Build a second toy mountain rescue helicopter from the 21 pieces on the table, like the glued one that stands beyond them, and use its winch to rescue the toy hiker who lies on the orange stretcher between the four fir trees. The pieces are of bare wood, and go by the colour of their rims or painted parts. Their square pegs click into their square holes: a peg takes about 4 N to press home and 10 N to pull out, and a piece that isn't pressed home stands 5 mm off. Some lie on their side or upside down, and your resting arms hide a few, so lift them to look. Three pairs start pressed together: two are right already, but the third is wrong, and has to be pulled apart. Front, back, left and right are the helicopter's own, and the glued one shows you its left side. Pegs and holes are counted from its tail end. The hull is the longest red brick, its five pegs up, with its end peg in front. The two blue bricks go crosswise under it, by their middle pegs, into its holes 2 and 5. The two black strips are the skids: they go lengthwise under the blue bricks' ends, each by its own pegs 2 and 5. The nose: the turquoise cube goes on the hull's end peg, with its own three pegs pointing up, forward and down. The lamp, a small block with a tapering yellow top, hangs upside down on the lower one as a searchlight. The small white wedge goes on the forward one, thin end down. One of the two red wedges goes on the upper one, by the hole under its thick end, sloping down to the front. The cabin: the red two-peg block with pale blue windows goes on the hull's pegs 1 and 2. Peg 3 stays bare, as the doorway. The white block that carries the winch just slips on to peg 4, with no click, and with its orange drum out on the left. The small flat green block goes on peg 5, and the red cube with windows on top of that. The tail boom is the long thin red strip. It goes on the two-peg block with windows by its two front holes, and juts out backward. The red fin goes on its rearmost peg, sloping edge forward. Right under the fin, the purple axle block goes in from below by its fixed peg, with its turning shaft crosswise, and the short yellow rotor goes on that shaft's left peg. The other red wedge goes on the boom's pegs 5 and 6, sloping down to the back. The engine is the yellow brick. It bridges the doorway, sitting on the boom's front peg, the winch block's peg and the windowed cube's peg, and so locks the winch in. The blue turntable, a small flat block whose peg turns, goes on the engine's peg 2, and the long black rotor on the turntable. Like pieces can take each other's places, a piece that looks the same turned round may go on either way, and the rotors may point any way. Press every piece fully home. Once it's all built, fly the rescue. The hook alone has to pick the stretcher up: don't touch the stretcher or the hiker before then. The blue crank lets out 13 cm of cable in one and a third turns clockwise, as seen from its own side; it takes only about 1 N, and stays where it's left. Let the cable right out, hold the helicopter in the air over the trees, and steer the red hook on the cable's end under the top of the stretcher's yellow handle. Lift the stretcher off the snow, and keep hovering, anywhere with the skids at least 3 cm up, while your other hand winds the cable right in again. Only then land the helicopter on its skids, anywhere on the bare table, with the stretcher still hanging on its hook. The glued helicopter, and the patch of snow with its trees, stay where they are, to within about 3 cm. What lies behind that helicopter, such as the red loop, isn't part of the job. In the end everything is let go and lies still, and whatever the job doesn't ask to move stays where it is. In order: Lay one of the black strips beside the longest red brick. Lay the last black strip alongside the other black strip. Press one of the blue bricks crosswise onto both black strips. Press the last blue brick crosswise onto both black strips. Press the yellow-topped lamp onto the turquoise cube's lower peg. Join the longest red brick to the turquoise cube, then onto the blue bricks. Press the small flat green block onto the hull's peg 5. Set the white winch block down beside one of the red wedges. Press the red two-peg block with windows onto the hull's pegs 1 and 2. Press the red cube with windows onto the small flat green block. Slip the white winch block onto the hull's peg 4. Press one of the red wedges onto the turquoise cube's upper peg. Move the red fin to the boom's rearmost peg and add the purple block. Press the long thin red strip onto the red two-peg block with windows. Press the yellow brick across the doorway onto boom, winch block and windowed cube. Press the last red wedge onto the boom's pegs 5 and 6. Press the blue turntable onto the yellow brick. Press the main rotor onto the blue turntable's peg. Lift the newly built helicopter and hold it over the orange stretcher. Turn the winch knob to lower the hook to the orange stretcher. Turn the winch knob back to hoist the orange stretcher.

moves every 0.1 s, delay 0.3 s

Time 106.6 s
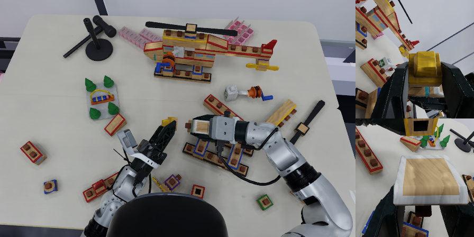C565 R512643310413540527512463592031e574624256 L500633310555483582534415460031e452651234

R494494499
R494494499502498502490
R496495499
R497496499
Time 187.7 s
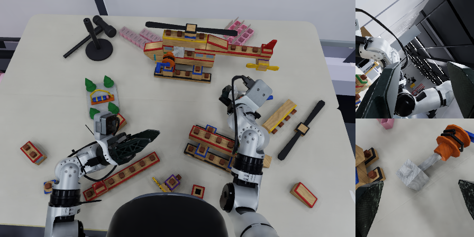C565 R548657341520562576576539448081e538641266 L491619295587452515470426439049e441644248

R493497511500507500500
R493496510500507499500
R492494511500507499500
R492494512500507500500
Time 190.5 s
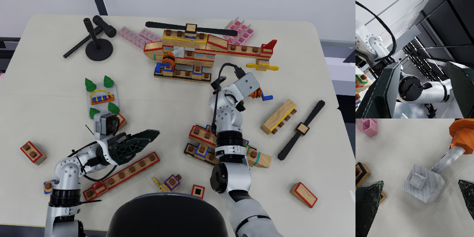C565 R545664350534567566559539429081e532630275 L491619295587452515470426439050e441644248

R502506502
R501506502
R502505502
R502505501
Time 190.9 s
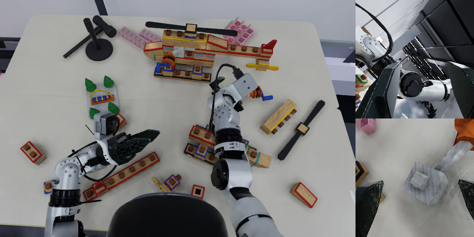C565 R545666351534567566559539429081e533628277 L491619295587452515470426439050e441644248

R502503502
R502502501
R502502500e501501500
R502500500501500499460
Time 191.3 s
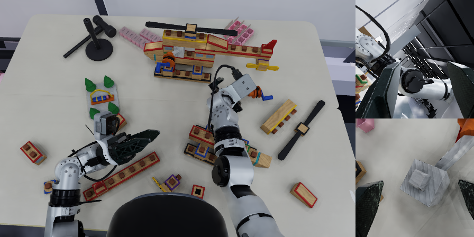C565 R545668352534567566559539429081e533626278 L491619295587452515470426439050e441644248

R502500500501500500460
R501500500501500500460
R501499501501500500460
R501502499499500500460
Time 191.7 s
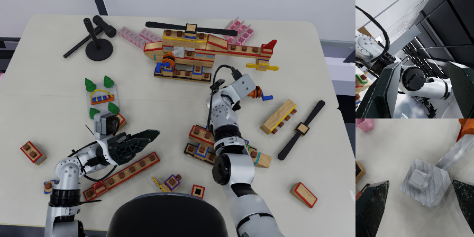C565 R545669352534567566559539429059e533625278 L491619295587452515470426439050e441644248

R501502499499500500460
R501502499499500500460
R501502499
R501502499
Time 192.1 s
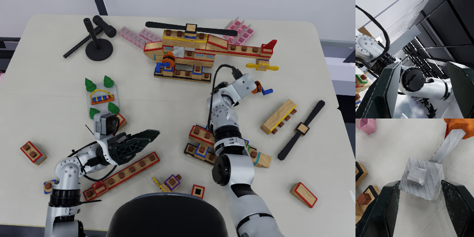C565 R545668352534566567559540430043e533625278 L491619295587452515470426439050e441644248

R501502499
R500502499
R500502499
R501502499
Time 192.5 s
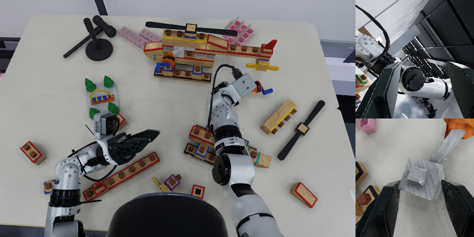C565 R545668352534566567559540430043e533625278 L491619295587452515470426439050e441644248

R501502499
R500502499
R499495498499499500490 L496503499503499504500
R497489497500498500490 L491507498505498508500
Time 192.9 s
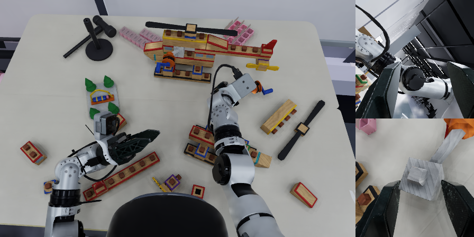C565 R545668352534566567559540430043e533626278 L491619295587452515470426439050e441644248

R486482492500491500490 L485512497509496513500
R476476490501484500460 L481514496510495515500
R467472489503478501462 L479516496511494517500
R464468491505476501462 L479516497512493517500
R463469490505476501462 L479515497512493518500
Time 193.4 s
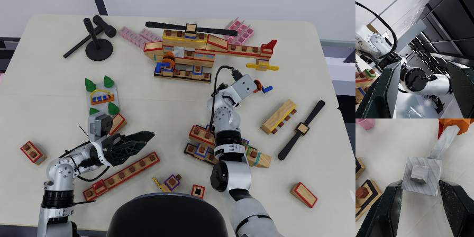C565 R543667349531569566563537432038e532631275 L488621295591460514479428434050e438642246

R461472488504476501490 L478515497512494518500
R461474487503476501490 L477515496512494518500
R461475486503476501490 L477515497512494518500
R461477485503476501490 L477515497513493518500
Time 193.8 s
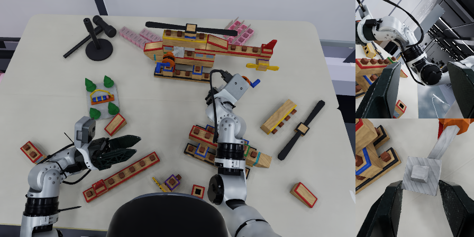C565 R533661344513569572578538450038e531637270 L481627293596477516497435424050e432638242

R461478484503476502490 L477515498513494518500
R461481483502475502490 L477515497513494518500
R461484483502475502490 L476515497513494519500
R461490483502475503490 L476515497512493519500
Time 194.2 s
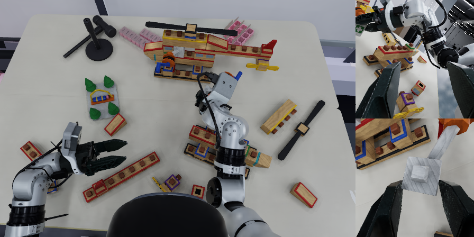C565 R522655339493568573588538472038e530638269 L473632292598493521514447417050e429635237

R461496483502476503490 L476515498513493519500
R460502482503475503490 L476515498513494519500
R461506482502476502490 L475515498513494520500e496490484
R461508481502476502490 L475515497512494520500e497489483
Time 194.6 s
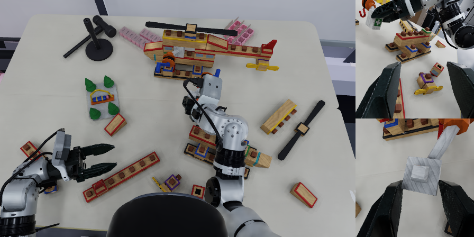C565 R510653334473569568592539497038e530637269 L466638290596509527529463412050e427633232

R460508481501476503490e513500502 L474515498512493519500
R462510481501476502490e514498504 L476513499512493517500
R461508481500477504490 L478512499510494516500
R469503486500484504490 L484508499506496511500
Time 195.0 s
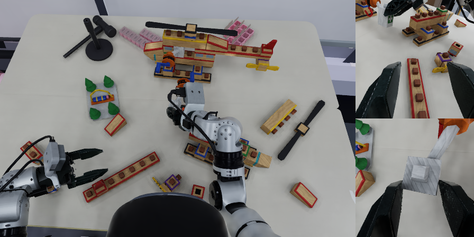C565 R499656328456568558589539523038e532638269 L459643289590525535540483410050e426630227

R474501490501487504490 L490504500503497506500
R478500492501488503490 L493502500501498503500
R478501492501488503490 L495502500e496492497
R481499494501490503490 L495502499e496491497
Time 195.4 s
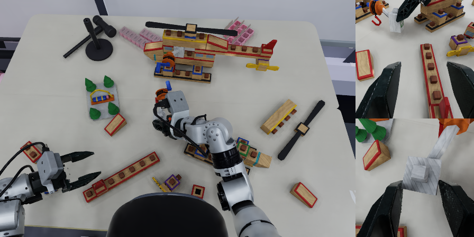C565 R489661322443569545581540543038e535638269 L454646288585533542545498411050e427630224

R484498496501492504490 L497501499
R487496497502494504490 L498500500
R487495498502495504490
R487494499502495504490
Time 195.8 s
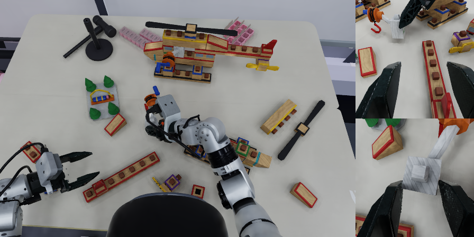C565 R483664318438569537575540553038e536636271 L453647288584534543546500411050e426628223

R488495499501495503490
R488494499501495503490
R490494499501496503490
R492493501501498504490
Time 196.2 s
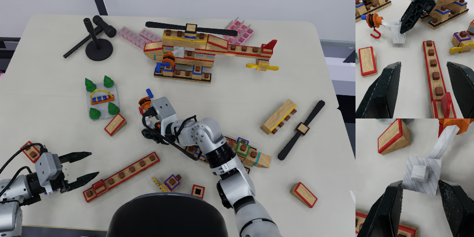C565 R481665317435569532571540558038e536636271 L453647288583534543546500411050e426628223

R494491502501500504490
R495490503502500504490
R495490503502500504490
R494490503502500504490
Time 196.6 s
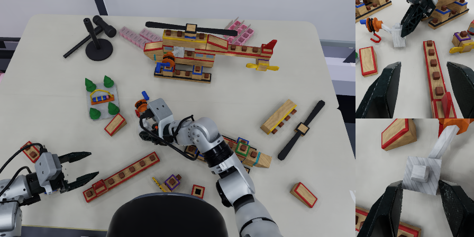C565 R479666316434569529569540561038e535635272 L453647288583534544546500411050e426628223

R495491503501500504490
R497494502
R498496500
hold
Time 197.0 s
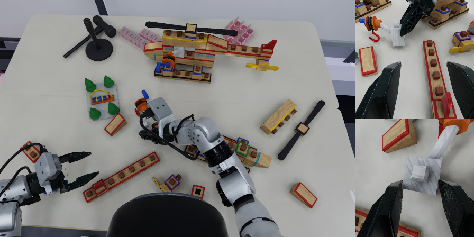C565 R479665316433568530569540561038e535635272 L453647288583534544546500411050e426628223

hold
hold
hold
R500503500
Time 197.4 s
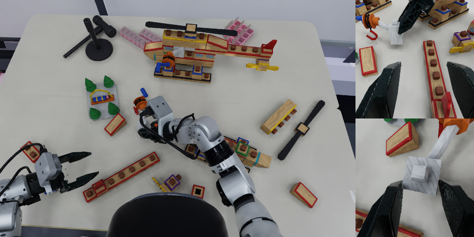C565 R478664317432566530568542561038e535634272 L453647288583534544546500411050e426628223

R500506500
R500508500
R502512500
R502513500
R502512500
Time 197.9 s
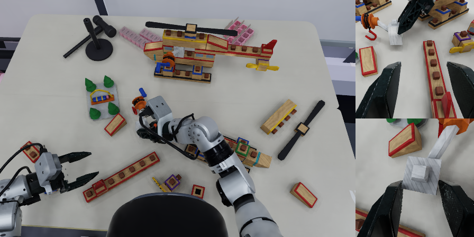C565 R477664317431565530566542562037e535635272 L453647288583534544546500411050e426628223

R502511500
R502510500
R503509500
R503509500
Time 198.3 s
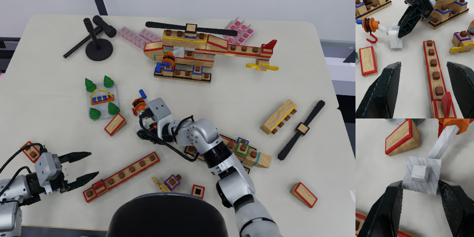C565 R477666317431565530566542562037e535635272 L453647288583534544546500411050e426628223

R502509500
R503509500
R504510499
R504509498499501497490
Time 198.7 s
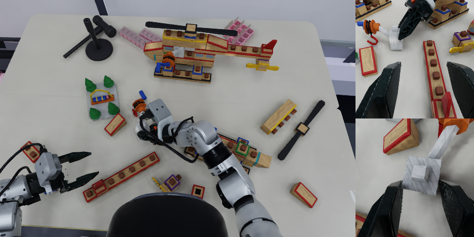C565 R477667317430565530566542562037e535635271 L453647288583534544546500411050e426628223

R504509498499501497490
R500500500500500500490
hold
hold
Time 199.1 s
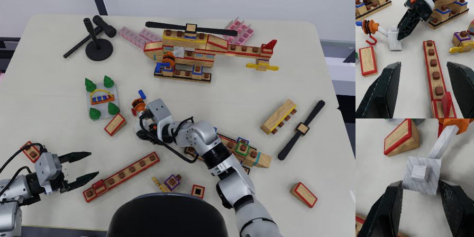C565 R477667317429564531566543562037e535635271 L453647288583534544546500411050e426628223

hold
L495500502498495500506
L490500504497490500506
R501500500500500500524 L484500506496484500500
R500500500500500500524 L481498507496481500500
R502495501500500500521 L478498508495479500500
R504489502 L478498508495478500500
R507482503 L477499508495478500500
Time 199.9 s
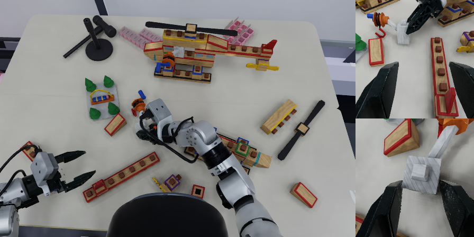C565 R477667317430564531566543562048e535635271 L449647290577537552558497418055e426627221

R509477504 L477499507495478500500
R519474503 L477499507495479500500
R526473502 L478499507495479500500
R520480500 L485499504496485500500
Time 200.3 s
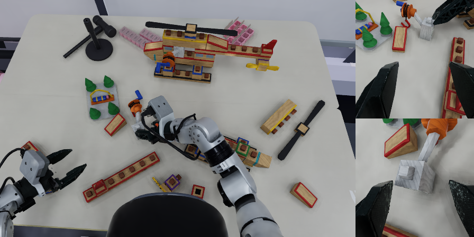C565 R479664318430564531566542562060e537634272 L441647293561541568577493436055e427625217

R521482498 L485500503496485500500
R527483498 L482500504495483501500
R523486499 L486500503496487500500
R509493497 L485501503496486500500
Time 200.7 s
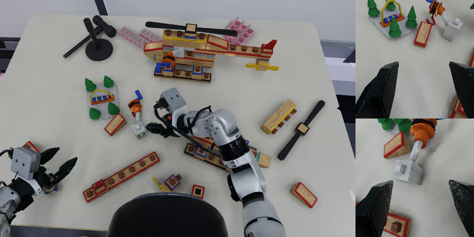C565 R487657319430565531567542562060e541632274 L434647295544546577589490455055e427624216

R500498498 L482501505496483501500
Re508495501 L478502506495479501500
Re509494502 L477504505494478500500
L476507504494478500500
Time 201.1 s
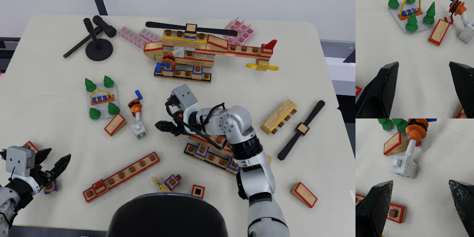C565 R493653319430564531566542562060e546631274 L429648296530550581595489472055e427624216

R497499499 L477509504493478500500
L476511504493478500500
R502499501 L477514503493478500500
L477516502492478500500
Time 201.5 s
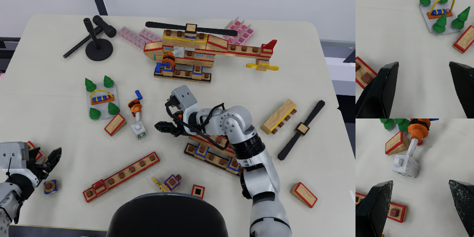C565 R493653318429564530565543563060e547630274 L421649299508555583599489498055e427627220

L478515502492479500500
L478515502492479500500
Re505495501 L478516502492479500500
Re506495501 L478515503493478500500
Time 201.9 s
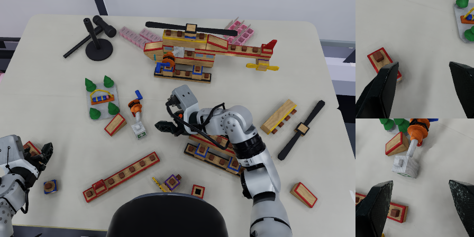C565 R493653319429564531566543562060e548630274 L413652301486560578596491525055e427631226

L479514503493479500500
L487511501494486500500
L489510501495489500500
L490508502496490500500
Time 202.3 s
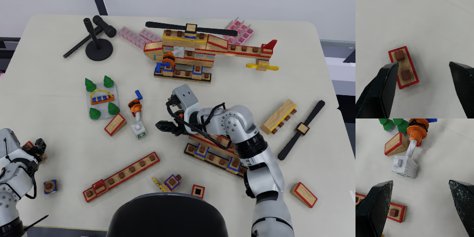C565 R493653319430564531566542562060e549629274 L405655303466565568586493550055e428634234

L490507504497489500500
L491505503497491501500
L491504502497492502500
L492503502497493502500
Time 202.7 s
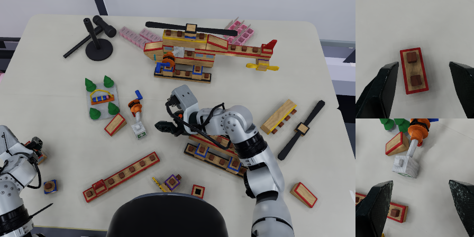C565 R493653319429564531566543562060e549629274 L400659304457569558578495563055e429636239

L492503503497493502500
L492503503498493501500
L494503503498495501500
L497501502499497502500
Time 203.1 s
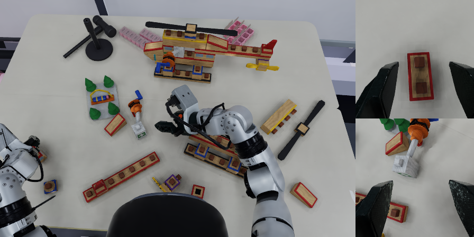C565 R493653319429564531566543562060e549629274 L397660304451571551571498570055e430636243

L500500503
L501498503
L501497504
L501496504
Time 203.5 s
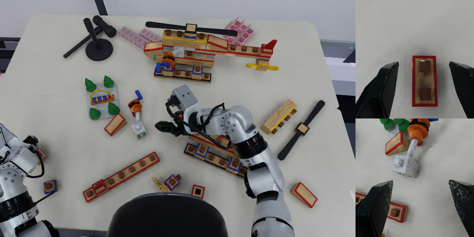C565 R493653319429564531566543562060e549629274 L395662304448572546566499575055e431636245

L501497503
L501498502
hold
hold
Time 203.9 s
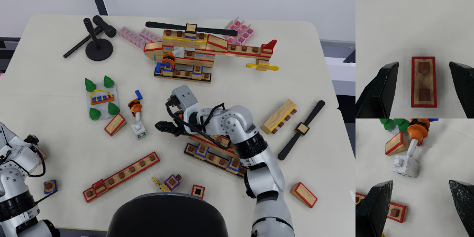C565 R493653319429564531566543562060e549629274 L395661305448571547566500575055e431636245

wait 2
L499511500
L499519501
L498519500
L497516499
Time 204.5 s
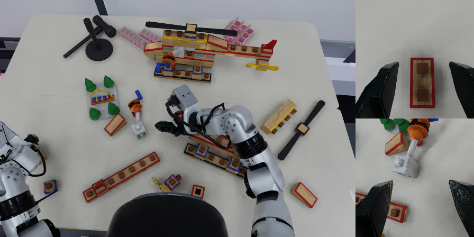C565 R493653319429564531566543562060e549629274 L396661305447571547567500575055e431636245

L497515499
L498512498
L498511498
L498510498
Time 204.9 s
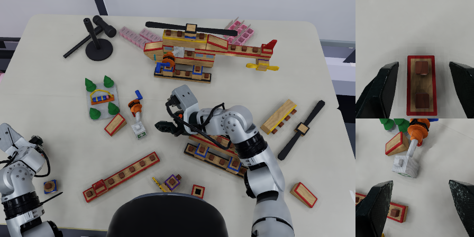C565 R493653319429564531566543562060e549629274 L396666306447571547567500574055e432637245

L498511498
L498509497
L498509498
L498509498
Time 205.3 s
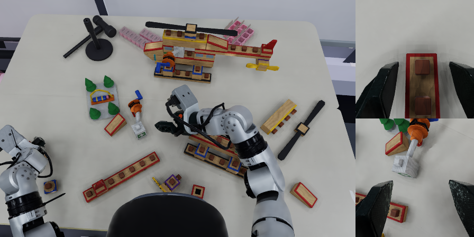C565 R493653319429564531566543562060e549629274 L395669306447571547567500574055e432638245

L498509498
L498506498
L498505498
L499504498
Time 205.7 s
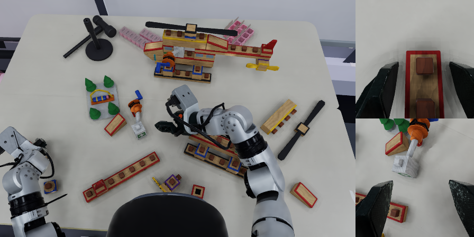C565 R493653319429564531566543562060e549629274 L395672306447571547567500574055e433638245

L499503498
L499502498499500499460
L499502498499500499460
L499502498499500500460
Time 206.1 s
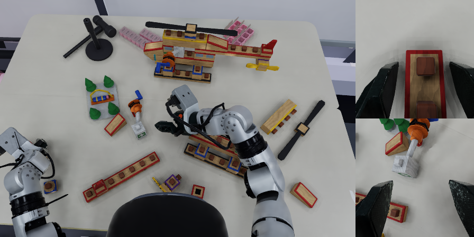C565 R493653319429564531566543562060e549629274 L395673306447571547567500574055e433639245

L499501499500500500469
L499500499500500500469
L499500499500500500469
hold
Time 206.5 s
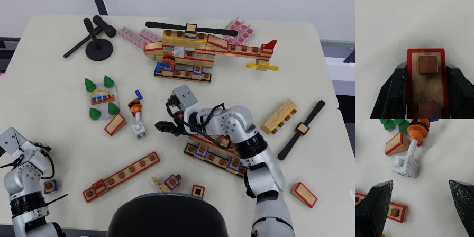C565 R493653319429564531566543562060e549629274 L395673306448571547567500574032e433638245

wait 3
R508492491502496499500 L501494500
R516483483504493499500 L502487500
R522479473507487498500 L511480501501506500490
R523481469509483498500 L519477504501512500490
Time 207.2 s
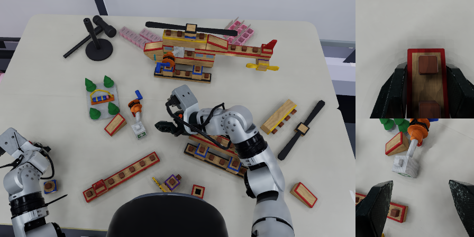C565 R493653319430564531566542562060e550629274 L395673306448571547567500574032e433638244

R516487475507486499500e530487490 L518482504501511499490
R515493477508485498500e529485488 L524486506502515499490
R514496475508483499500 L530490505502518499490
R518496474511480498500 L538489506502523500490
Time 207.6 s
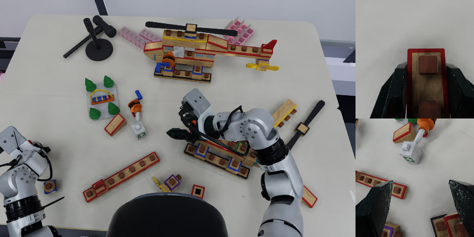C565 R502646311428564527558535574060e559626271 L398668305451571550572502569032e432638242

R519498474511480498500 L540488507502524499490
R520497475512480498500 L541490506501525499490
R520497475512480498500 L541491505501524499490
R522500474513479497500 L541491505501524499490
